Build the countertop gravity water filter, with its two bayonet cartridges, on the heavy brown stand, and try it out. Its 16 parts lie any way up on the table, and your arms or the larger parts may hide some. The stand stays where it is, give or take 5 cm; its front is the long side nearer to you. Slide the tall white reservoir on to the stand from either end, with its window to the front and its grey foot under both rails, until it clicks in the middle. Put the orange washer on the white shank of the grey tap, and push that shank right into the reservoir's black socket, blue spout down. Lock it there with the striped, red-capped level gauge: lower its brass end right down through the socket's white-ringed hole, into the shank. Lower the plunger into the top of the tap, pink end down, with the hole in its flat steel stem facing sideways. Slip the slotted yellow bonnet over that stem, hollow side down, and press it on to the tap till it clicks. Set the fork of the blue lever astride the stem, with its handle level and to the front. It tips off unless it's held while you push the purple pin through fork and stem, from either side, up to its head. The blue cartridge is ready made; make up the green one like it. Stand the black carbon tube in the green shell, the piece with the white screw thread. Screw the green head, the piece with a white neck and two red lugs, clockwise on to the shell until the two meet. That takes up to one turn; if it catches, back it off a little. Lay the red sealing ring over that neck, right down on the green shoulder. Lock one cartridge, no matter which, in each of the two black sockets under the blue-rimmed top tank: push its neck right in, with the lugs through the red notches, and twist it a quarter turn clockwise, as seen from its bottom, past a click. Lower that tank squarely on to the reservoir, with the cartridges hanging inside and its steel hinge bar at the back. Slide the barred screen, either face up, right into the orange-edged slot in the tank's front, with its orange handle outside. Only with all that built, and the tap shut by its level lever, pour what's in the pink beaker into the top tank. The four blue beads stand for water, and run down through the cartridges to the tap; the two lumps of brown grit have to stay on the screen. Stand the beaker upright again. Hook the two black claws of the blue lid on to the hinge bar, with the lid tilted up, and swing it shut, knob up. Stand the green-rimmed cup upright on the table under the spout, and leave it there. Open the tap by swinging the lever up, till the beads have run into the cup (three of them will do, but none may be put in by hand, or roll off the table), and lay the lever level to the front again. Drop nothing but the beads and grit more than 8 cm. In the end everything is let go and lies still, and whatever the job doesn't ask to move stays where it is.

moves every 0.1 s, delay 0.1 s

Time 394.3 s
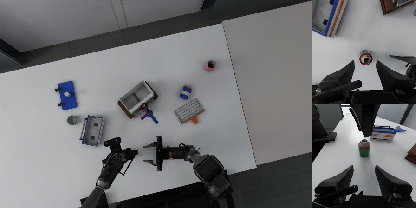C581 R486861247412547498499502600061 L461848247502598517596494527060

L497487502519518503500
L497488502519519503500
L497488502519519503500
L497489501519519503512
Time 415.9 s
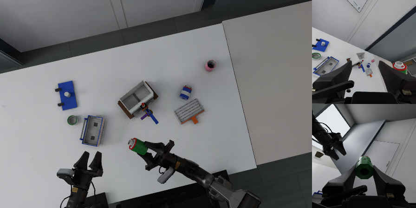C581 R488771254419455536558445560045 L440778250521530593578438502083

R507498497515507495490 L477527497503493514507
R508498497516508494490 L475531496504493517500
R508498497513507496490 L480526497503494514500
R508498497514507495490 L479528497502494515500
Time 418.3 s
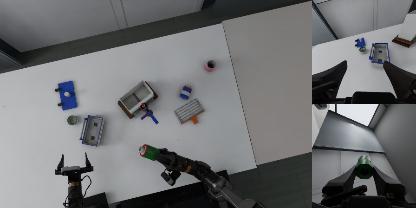C581 R498772249416455530534413465045 L407839247484542589598520508099

R506500498512506496490 L512540497492511491500
R506499497513507496490 L519535497493513490500
R506499498513507496490 L523526498496513490500
R505499498513507496490 L523521499497512490500
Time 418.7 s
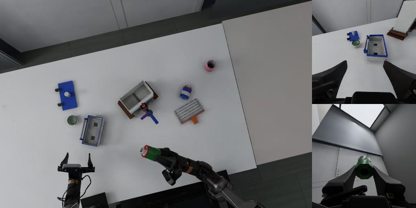C581 R499772248415455529527417451045 L410850247498550587599511496099

R504499499509505497490 L518515499498509493500
R504499499508504498490 L515511502499507495500
R504499499507504498490 L512508504499505497500
R504499499507504498490 L511507505499504497500
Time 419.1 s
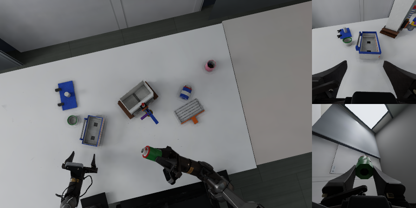C581 R500772247415456529521422441045 L414855247510551586599503487099

R504499499507503498490 L510507505499503497500
R503499500507503498490 L509507504499503497500
R503499500506503498490 L509507504499503498500
R503499499505503499490 L508505503
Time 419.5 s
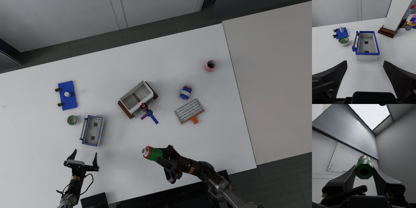C581 R501772247415456529516426435045 L416856250513551585599501484099

R504499499510505497490 L506504501
R504499499515508495490 L504503499
R503499499512506496490 L504503498
R502499499507503498490 L504502498
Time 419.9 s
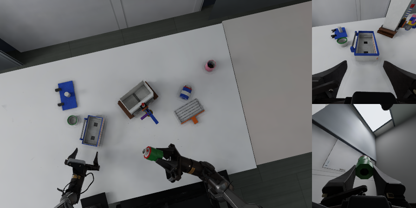C581 R501772247415456528510434426045 L417857250514551585599501483099

R502499500 L504502498
R502499500 L504502498
R502499500 L504502498
R502498500 L504502498
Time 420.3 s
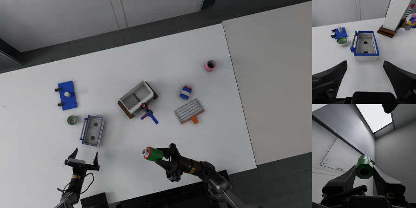C581 R501773247414456528507436423045 L417857250514550585599501483099

R502498500 L504502498
R502499501 L504502498
R502498501 L503502498
R502498500 L503502498
R502499500 L502502498
R502498500 L502502498
R502499500 L502502498
R502498500 L502502498
R502498500 L502502498
R502498500 L502502498
R502498500 L502502498
R502499500 L502502498
L502501499
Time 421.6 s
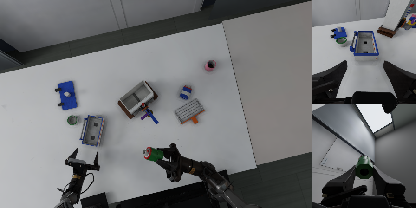C581 R502772247415456528507437423045 L417857250515551585598501483099

L502501499
L502501498
L502501498
L502501499
L502501499
L502501499
L502501499
L503503504
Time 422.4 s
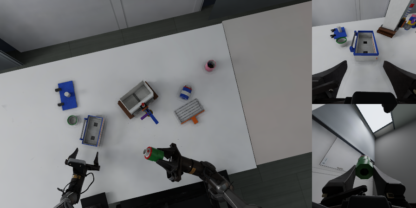C581 R502772247415456528508437423045 L417857250515551585598501482099

L504506509501500499500
L503508516
L501507520
L500505519503499501500
